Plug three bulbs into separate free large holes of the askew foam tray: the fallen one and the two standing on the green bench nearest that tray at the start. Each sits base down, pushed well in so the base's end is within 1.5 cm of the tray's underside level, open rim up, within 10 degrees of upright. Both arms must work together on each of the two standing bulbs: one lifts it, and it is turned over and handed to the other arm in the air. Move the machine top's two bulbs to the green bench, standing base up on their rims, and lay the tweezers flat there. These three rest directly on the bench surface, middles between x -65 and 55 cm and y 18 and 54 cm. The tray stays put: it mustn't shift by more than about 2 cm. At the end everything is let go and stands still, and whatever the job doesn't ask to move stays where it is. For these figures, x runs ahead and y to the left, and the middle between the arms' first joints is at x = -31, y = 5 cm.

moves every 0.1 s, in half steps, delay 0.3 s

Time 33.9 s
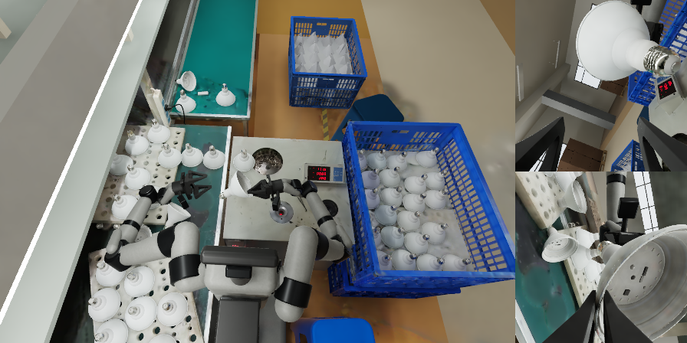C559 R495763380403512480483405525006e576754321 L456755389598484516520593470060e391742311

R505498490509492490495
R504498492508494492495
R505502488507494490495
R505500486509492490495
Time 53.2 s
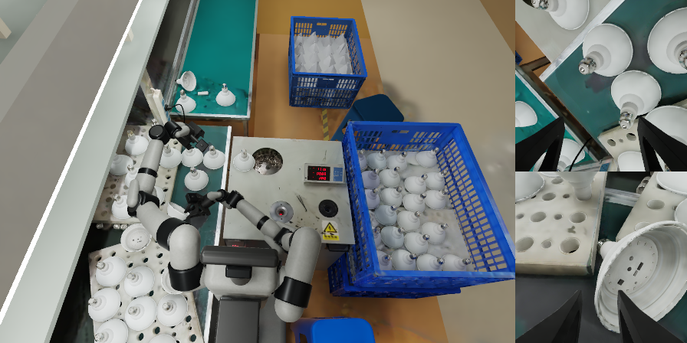C559 R424805371419544461459506591029e532766331 L437766445522594526435533432060e410719346

R500504496500500498485
R500504496500500498494
R500506496500500500494
R500504498500500500494
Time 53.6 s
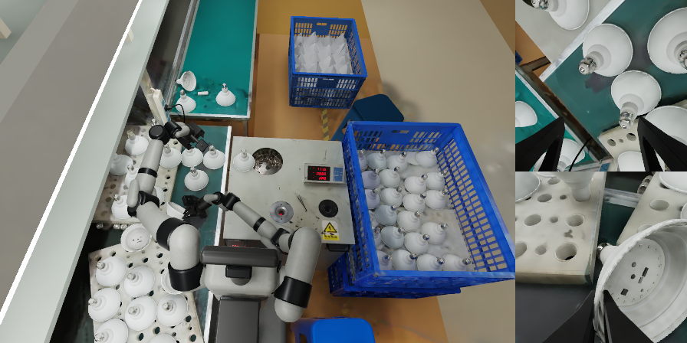C559 R421807370419544461459507591006e529766331 L437766445522594526435533432060e410719346

R502472502
R506440506
R504414508
R507412512
R506448504
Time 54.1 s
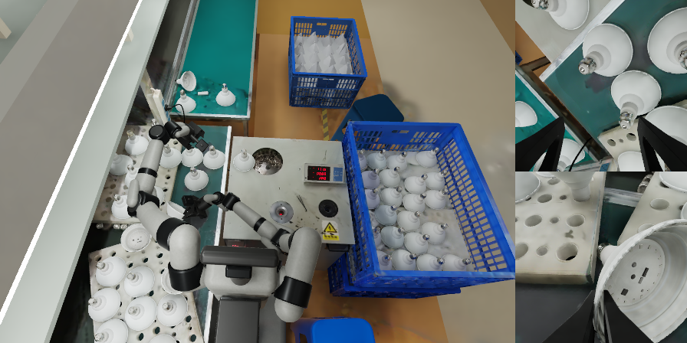C559 R421805370419544461460508591006e530766331 L437766445522594526435533432060e410719346

R504484500
R504504498
R504504496
R502502496
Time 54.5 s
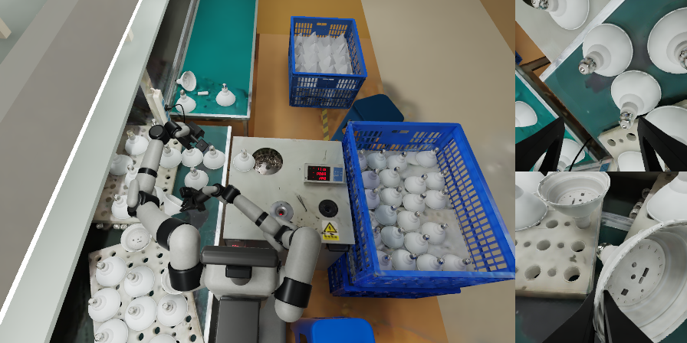C559 R421790372419544462460505592006e532764333 L437766445522594526435533432060e410719346

R502502496
hold
hold
hold
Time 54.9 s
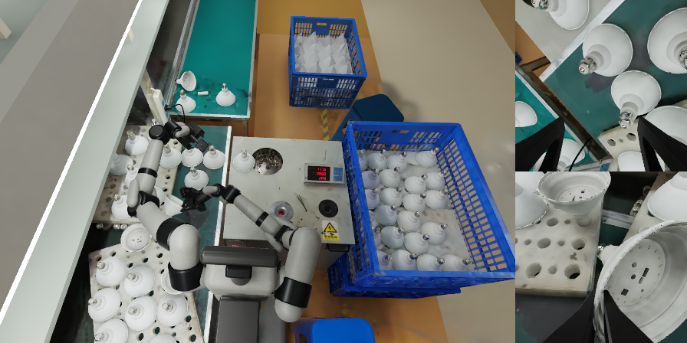C559 R422791372419544462460506591006e532764333 L437766445522594526435533432060e410719346

hold
R498494496508498498494e502494506
R491480488526488495494e507480518
R485460481550476490494e512458535
R481438475572468488494e515436551
R482432455586458490494e517418555
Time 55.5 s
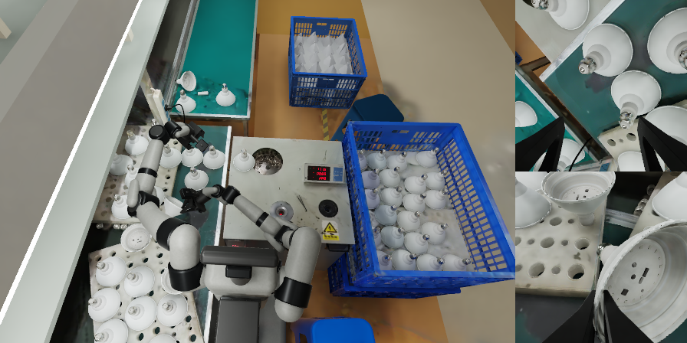C559 R422792369421546460457505590006e533763334 L437766445522594526435533432060e410719346

R493450434590450490494e519406555
R508472425587446488494e518398549
R524488423581444488494e516396541
R536498424572446488494e514400531
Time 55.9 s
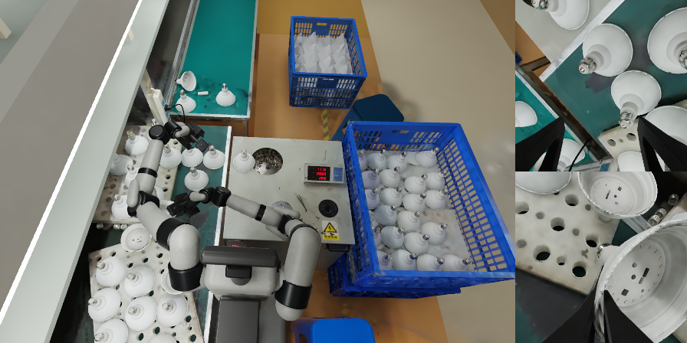C559 R418782359435570469435470570006e536751342 L437766445522594526435533432060e410719346

R543508434558454491494e511410521
R540510452542464494494e509428514
R525502479524478497494e504454508
R508494498512490499494e502480504
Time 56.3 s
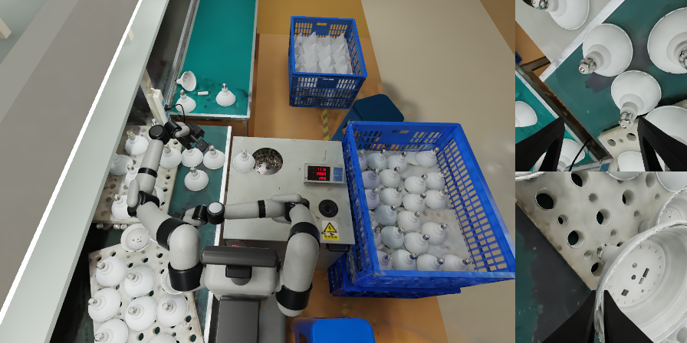C559 R424782341451586488414453519006e538733350 L437766445522594526435533432060e410719346

R496492504506498502494
R496494498
R496494498
R496494500
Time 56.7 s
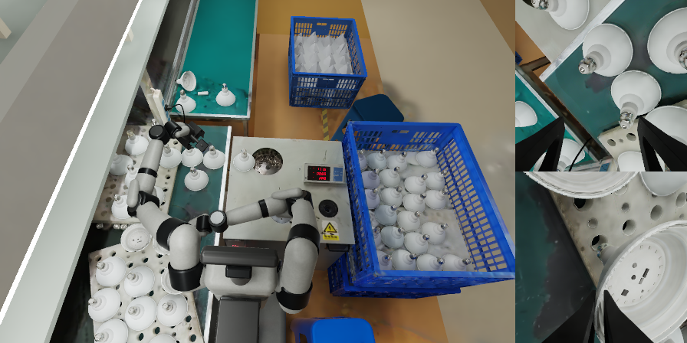C559 R429784336455589495411455500006e539724351 L437766445522594526435533432060e410719346

R496494500
R496494498
hold
hold
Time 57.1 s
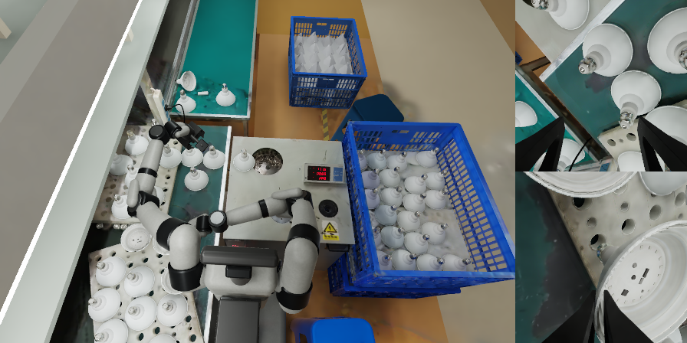C559 R428784336455589495411455500006e539724351 L437766445522594526435533432060e410719346

hold
R498518502498498500494
R498536502494496498494
R498536502
R498524496
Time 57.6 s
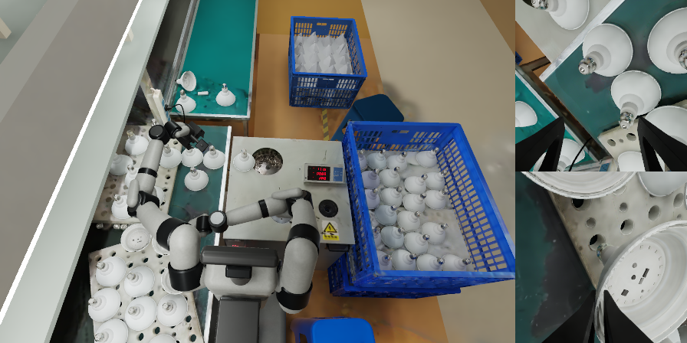C559 R428783336455589495411455499006e539725351 L437766445522594526435533432060e410719346

R494512492
R496514496
R498520500
R498520498
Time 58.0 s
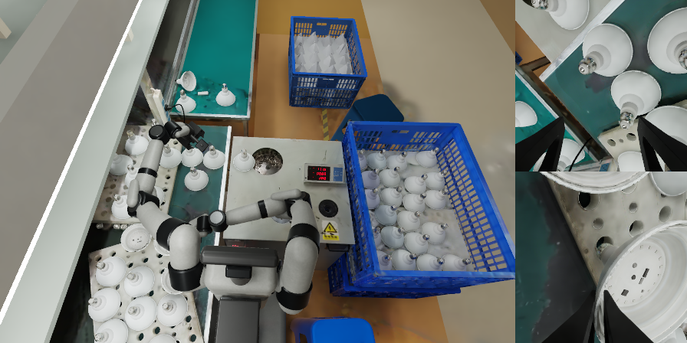C559 R428789337456589493410456499006e539726351 L437766445522594526435533432060e410719346

R496522498
R498524500
R498524502
R498516500
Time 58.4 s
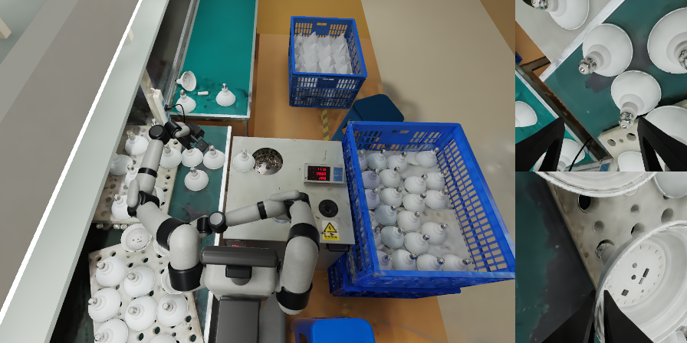C559 R428791336455589493411455499006e538728351 L437766445522594526435533432060e410719346

R498514500
R498514500
R498514500
R498516500
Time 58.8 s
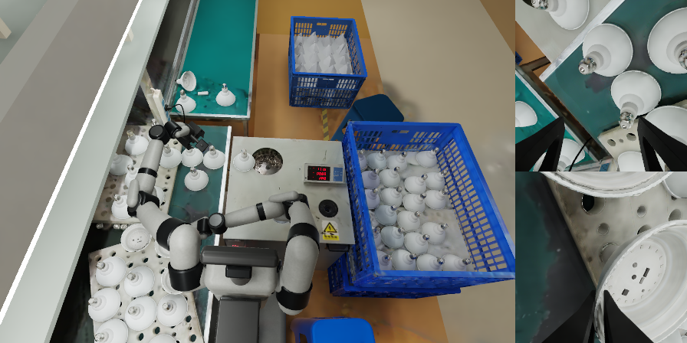C559 R428795336456589493411455499006e537729350 L437766445522594526435533432060e410719346

R498514500
R498510500
R498510500
R498510500
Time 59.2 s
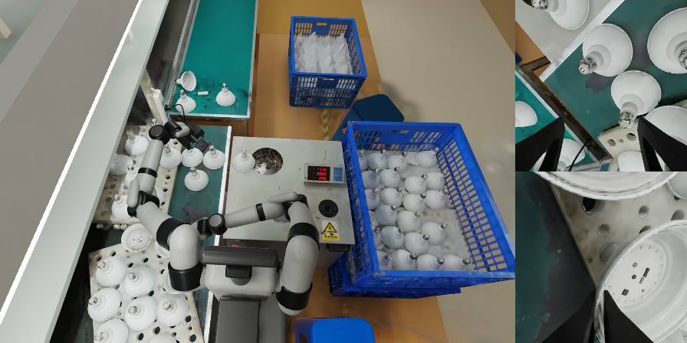C559 R427796336456589493410455499006e537730350 L437766445522594526435533432060e410719346

R500506502
R500506502
R500506502
R500506502
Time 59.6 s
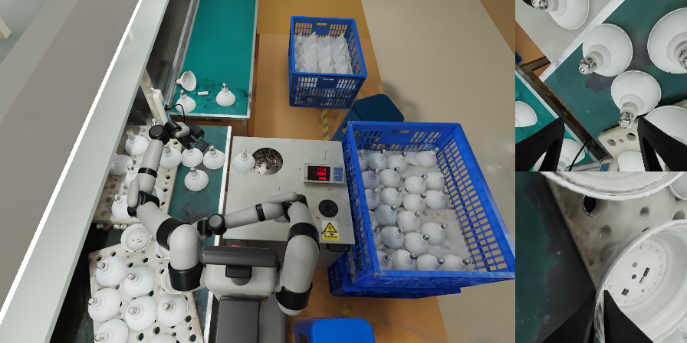C559 R427797336455589493411455499006e537730350 L437766445522594526435533432060e410719346

R500506502
R500506502
R500506502
R500506502
R500506502
R500504502
R500502500500500500524
R500500500500500500524
R516454501500500500519
R532410504
R524428509
R515484513
R512514501498502494500
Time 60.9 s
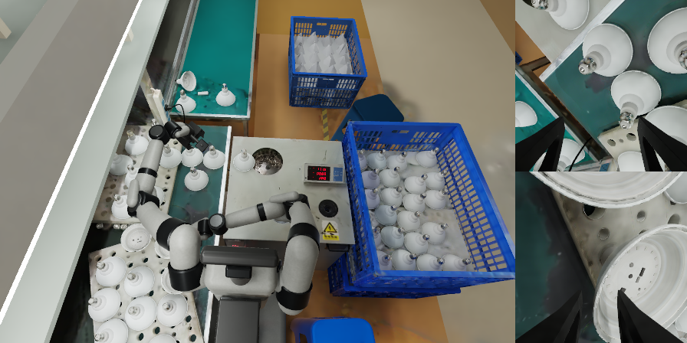C559 R428791335454589492411454498028e538729350 L437766445522594526435533432060e410719346

R506506500
R504504500
R504504500
hold
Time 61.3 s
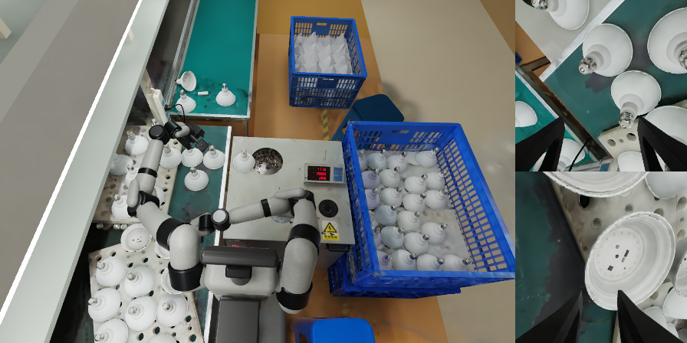C559 R430784336454589493411454497028e541724351 L437766445522594526435533432060e410719346

hold
R503504512502502502500e504500500
R506510540508504506500e512500497
R514520581518506509500e526500495
R530530621527508511500e538500492
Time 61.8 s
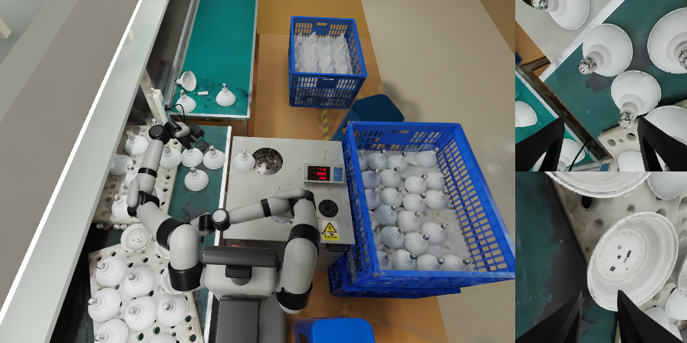C559 R431785337455589493411455498028e542724351 L437766445522594526435533432060e410719346

R549534648535508512500e549500488
R576542662541506510500e559496483
R610550665540502504500e565494479
R644556663542498498500e569492475
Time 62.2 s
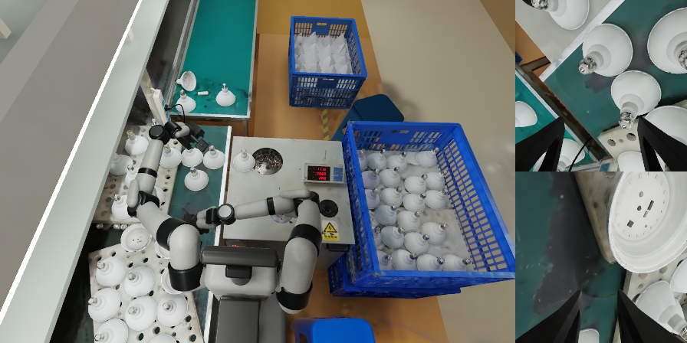C559 R435790354450586508414450495028e547724350 L437766445522594526435533432060e410719346

R676558649540494490500e571488468
R706566624533490480500e570486464
R731566599527488473500e568484461
R750566570516486467500e564482459
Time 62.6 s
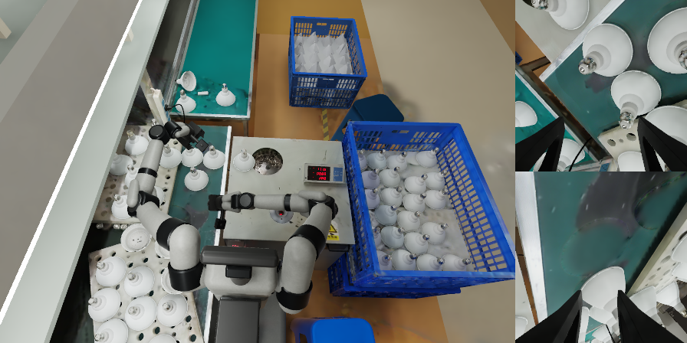C559 R458799387448579532415452479028e559723346 L437766445522594526435533432060e410719346

R756560537506486464500e558480457
R755550511498490464500e552478457
R742536490492492464500e546478460
R717524475488494469500e538480464
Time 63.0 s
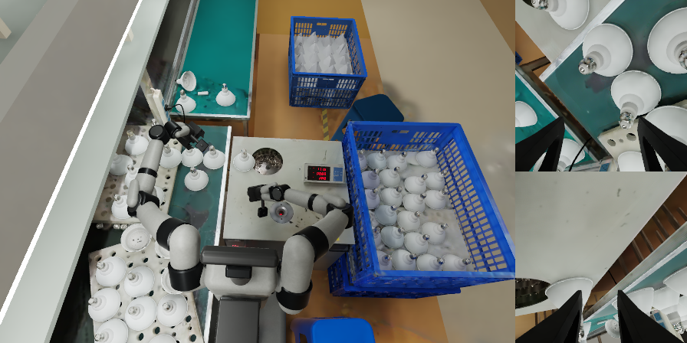C559 R504813405460582541410475464028e572719338 L437766445522594526435533432060e410719346

R681514467489498475500e531482470
R633506467489500481500e521486477
R577502478491500488500e513492485
R526498493e504498496
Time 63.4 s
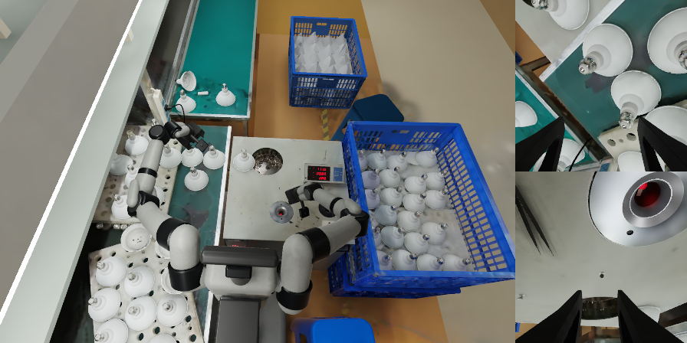C559 R550820403479591535409495459028e580716331 L437766445522594526435533432060e410719346

hold
R494498498
R494498500
R494498500
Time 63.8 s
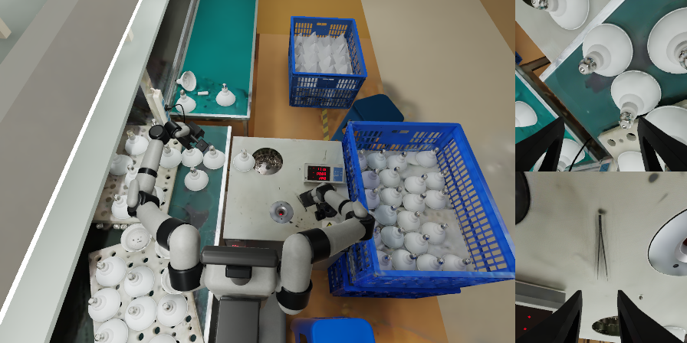C559 R565821400487594532408500461028e583714328 L437766445522594526435533432060e410719346

R496500500
hold
hold
hold
hold
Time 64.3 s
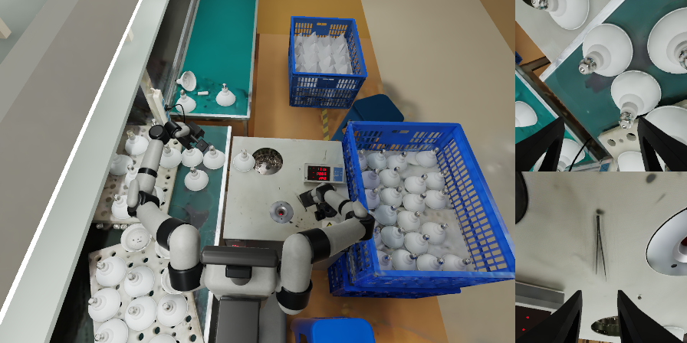C559 R565821400486594531408499460028e583714328 L437766445522594526435533432060e410719346

L510504503500500496500e504504502
L539512512503496486500e510518505
L579522522504492470500e518538507
L617534526506488456500e528560509
L648532533507482444500e538574508
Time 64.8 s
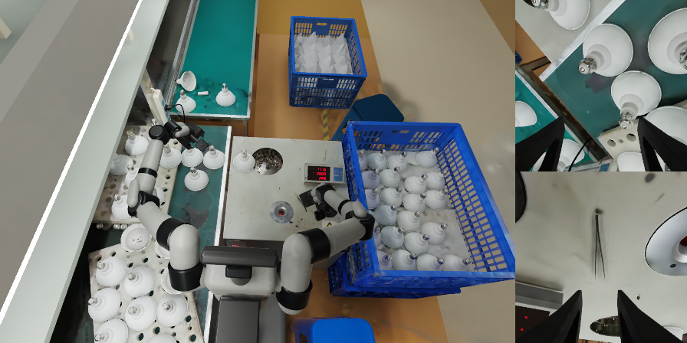C559 R564821400486594531408499460028e583714328 L437766446523594526436535431060e411721346

L658530534507474436500e548586504
L654526536504466430500e558594499
L640524535500458426500e568598491
L618522532494450424500e573600482
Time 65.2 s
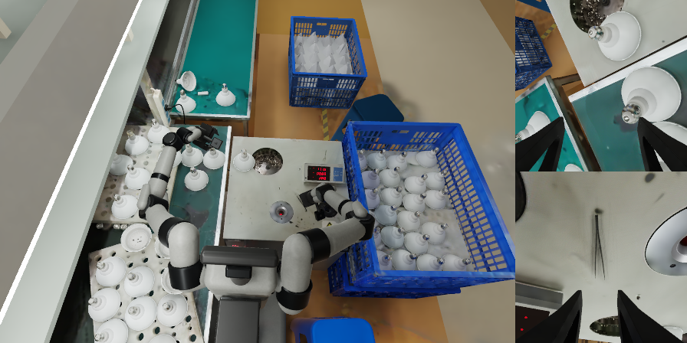C559 R564821400486594531408499460028e583714328 L459772452547581535460555426060e417732347

L589526528490442426500e579596474
L561538521485436433500e582588466
L535552512477436439500e584578462
L514564499473436445500e584566460
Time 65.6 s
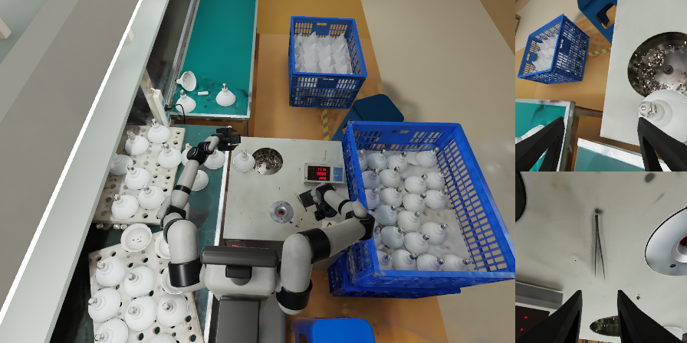C559 R564821400486594531408499460028e583714328 L483777460566551555517561422060e429750345

L499570488470438453500e578554458
L495576476468444462500e572544460
L490572468468452470500e564532465
L490560466473462477500e553524469
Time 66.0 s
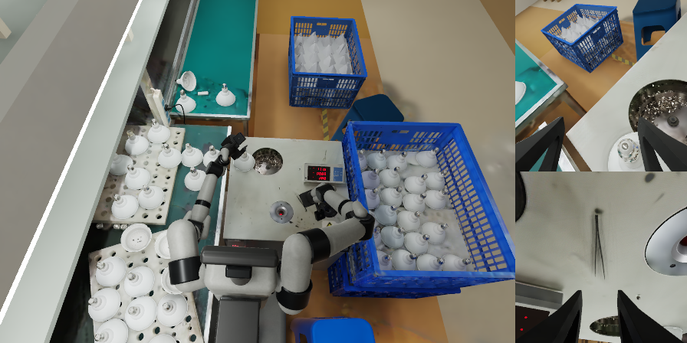C559 R564821400486594531408499460028e583714328 L487789462552538576571531436060e445765338

L493544472479472483500e539516478
L495524484490482491500e523508487
L500504496498492496500e510502496
L500494502
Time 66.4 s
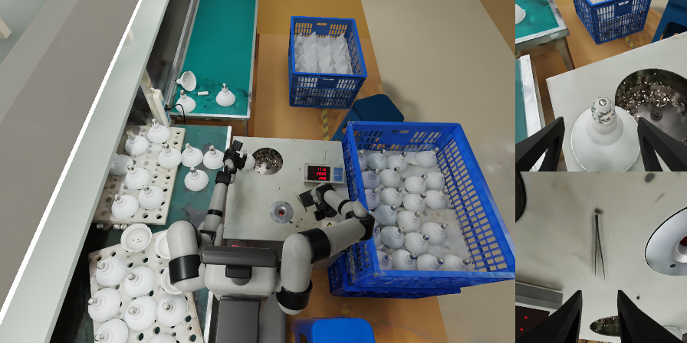C559 R564821400486594531408499460028e583714328 L485804456535547581591504459060e456772331

L500490502
L500490502
L500492502
L500494502
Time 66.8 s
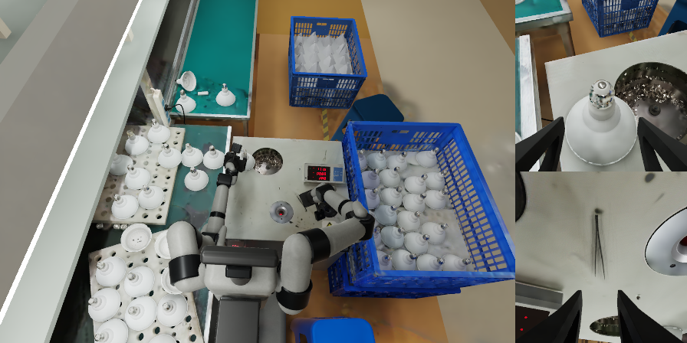C559 R564821400486594531408499460028e583714328 L484807454532549581593500463060e458772330

L500496502
L502496502
L500496502
hold
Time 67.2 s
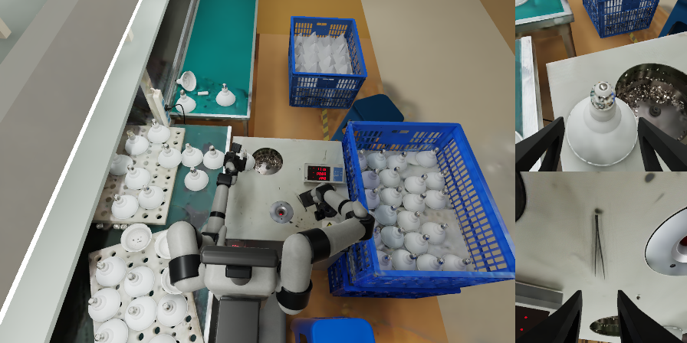C559 R564821400486594531408499460028e582715329 L484806455532549581593500464060e459772330

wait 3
R498526506500498500500 L507510516500500500490
R497552512 L514520531500500500490
R491572510500496502500 L516524539500500500495
R482574509500494504500 L518514543
R486554507 L514506537
R488536503 L513502527
R492516502500500502471 L507500516500500502466
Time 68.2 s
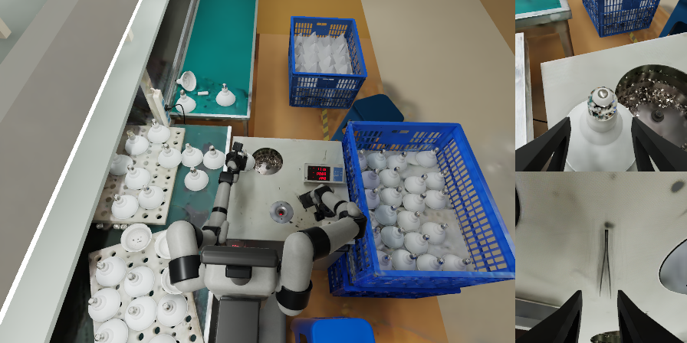C559 R565830402486594531409500458028e579721332 L486811460532549581593499464050e461768336

R496504504500500500471 L502500506500500502466
R498498502500500500485 L500498502500500502479
R498498502502500500494 L498502500500500502491
R498500502502500500494 L498502500500500502491
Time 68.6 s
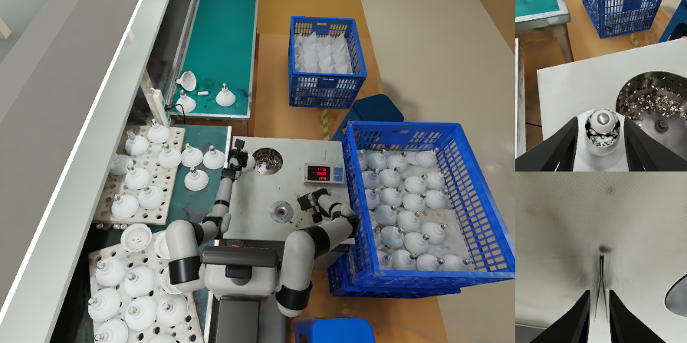C559 R564837402485594530410499457011e576727334 L488812464531549581593499464031e462762342

R498500502500502502494 L498502500500500502491
R494484498 L501476490500506500490
R494472494 L505452480500510500490
R496464490 L507434476502512500490
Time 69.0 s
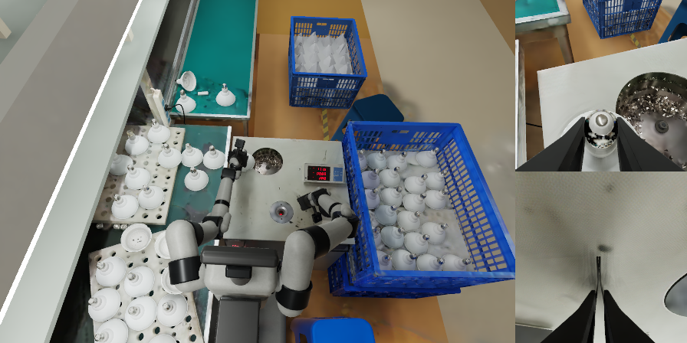C559 R564837403485594530410499457007e576727334 L488812464531549581593500464025e462762342

R506460494 L502450470500512500490
R504462492 L504454470500520500490
R499464490 L506464466498528500490
R499464490 L502466468500532500490
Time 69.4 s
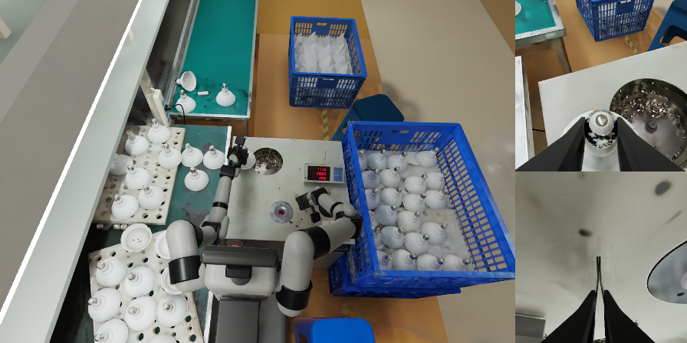C559 R561832401483594530410498457007e578724332 L489801462535548580591500459025e460766338

R502464492 L504466468500536500490
R502464492 L508468466498538500490
R499464490 L506462468500538500490
R499464490 L508454470502538500490
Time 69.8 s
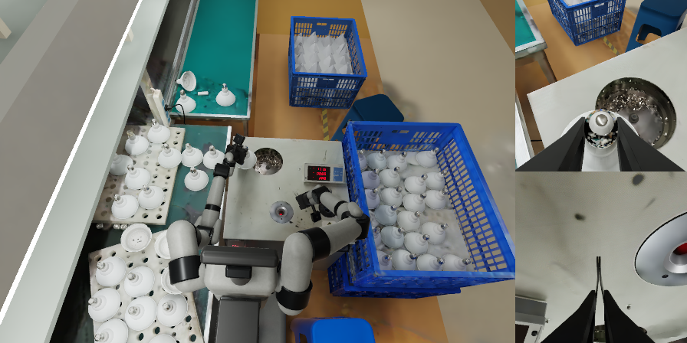C559 R560825399483594530410498457007e581718330 L491793455550548572582500443025e452769335

R501464490 L508458470502538502490
R501462490 L508460468502538502490
R499464490 L508456468502538500490
R499464490 L508456468502538500490
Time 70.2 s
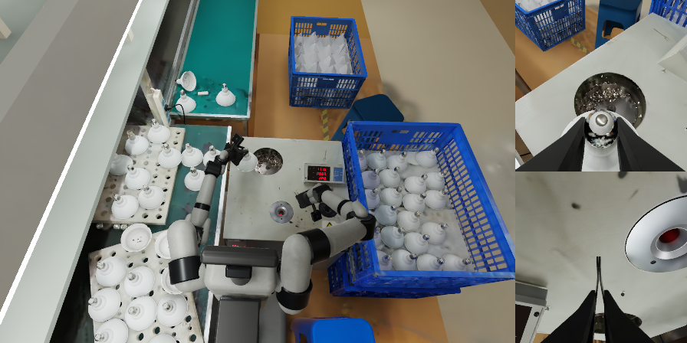C559 R559818398483594531410498457007e584712327 L492787449567549556565498424025e442767335

R499464490 L510458467502540500490
R502478494 L507472480502524500490
R506492498 L504488494502508502490
R504500496 L502502496
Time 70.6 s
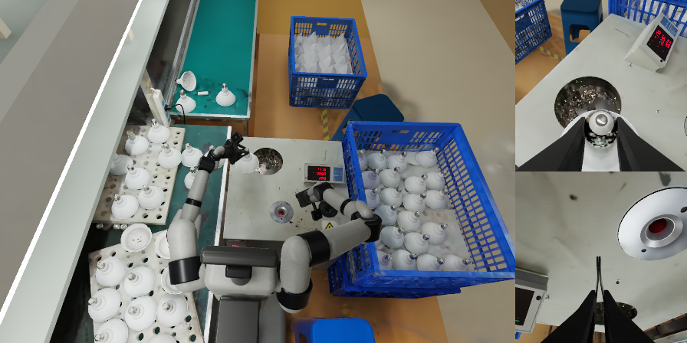C559 R558811396483594531410498457007e585707325 L493779443579549537543499410025e435763337

R504502496 L502506494
R504502496 L500504496
R502502496 L500504496
L500504496
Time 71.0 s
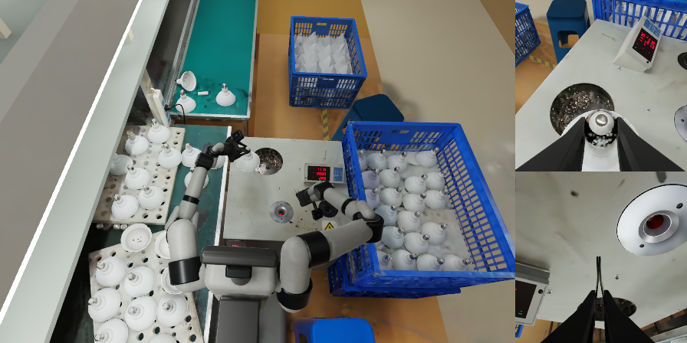C559 R558809396484594531410499457007e586705324 L494775442581548532536501407025e433761339

L500502498
hold
hold
hold
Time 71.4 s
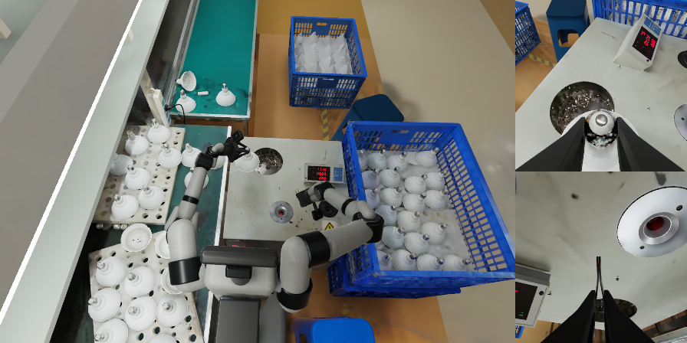C559 R558809395484594531410499457007e586705324 L494776441581549532536501407025e432761339

L498502498e496500498
L488510491500504500490e484498495
L475518479502508502490e465496486
L458530470504512504490e447492479
L446538459504514506490e432488469
L433538449502514506490e424480464
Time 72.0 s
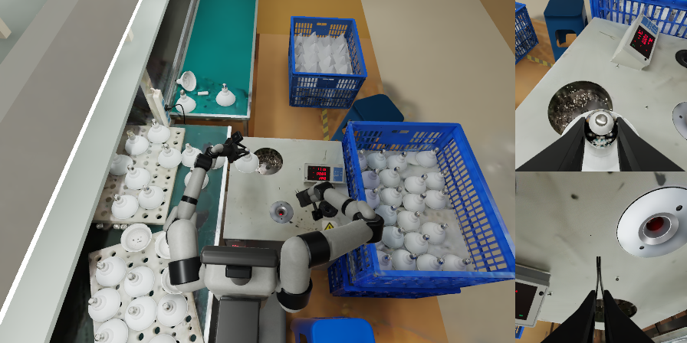C559 R558809395484594531409499457007e586705324 L493777440582549530534501406025e430760338

L425536440502516506490e416470458
L418534432502518506490e412460456
L414528424500516504490e414448452
L412520420498514502490e415438452
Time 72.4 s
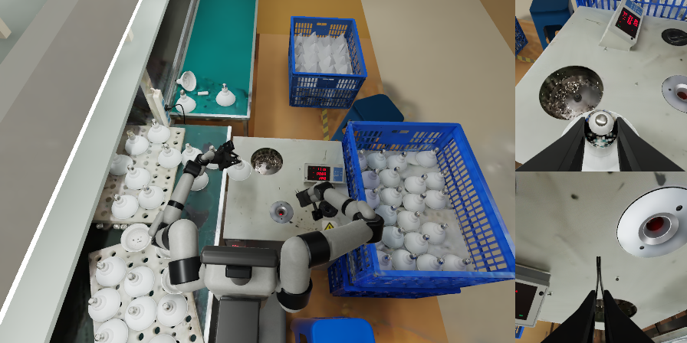C559 R558809395484594531409499457007e586705324 L482784431584550523525504403025e417757332

L412512422498514502490e424430454
L414504426498512502490e434424459
L418494432496508500490e444420463
L427486436496506500490e452420466
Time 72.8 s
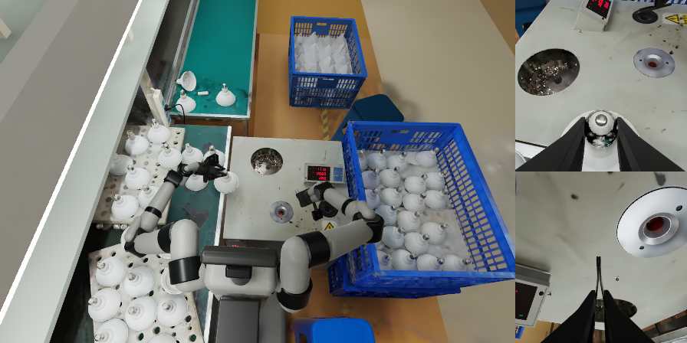C559 R558809395484594531409499457007e586705324 L467788416586550513513504401025e400747323

L433482445498504500490e464424470
L446480453498504498490e473430477
L456482462e481442483
L467486474e487456489
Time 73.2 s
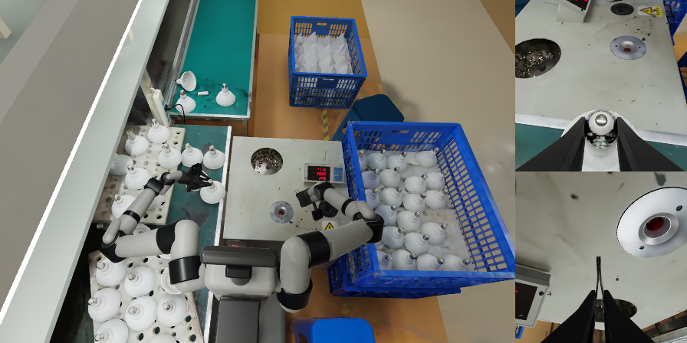C559 R558809395484594531409499457007e586705324 L451786403587549508508502400025e390732316

L481490483e494472492
L496494494e498488496
L504496498
L504498498
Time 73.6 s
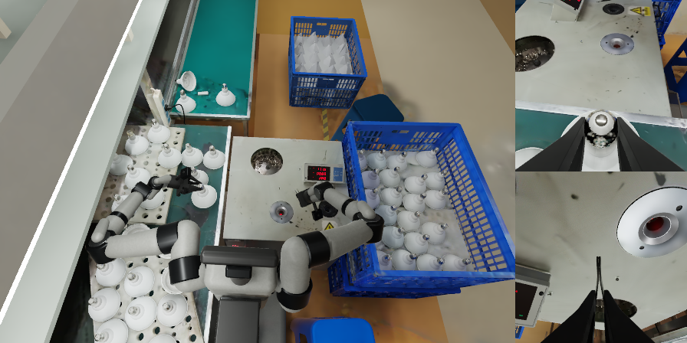C559 R558809395484594531409499457007e586705324 L443783397587549507507501400025e386722313

L504496500
L504496500
L504496500
L504498500
